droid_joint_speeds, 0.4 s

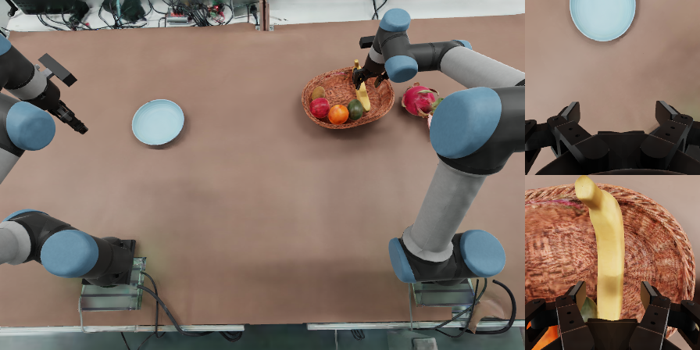R joints -176 -63 96 -124 -90 -4, 612 -349 101, 1 -1 -100, 13 -99 1, 60. L joints -203 -117 116 -90 -90 17, 333 530 341, 2 0 -100, -64 -77 -2, 85. Camera -101 4 1053, 36 3 -93, 0 -100 -3

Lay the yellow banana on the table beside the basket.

[0.00, 0.00, 0.00, 0.00, 0.00, -0.01, 0.30, 0.00, 0.00, 0.00, 0.00, 0.00, 0.00, 0.00]
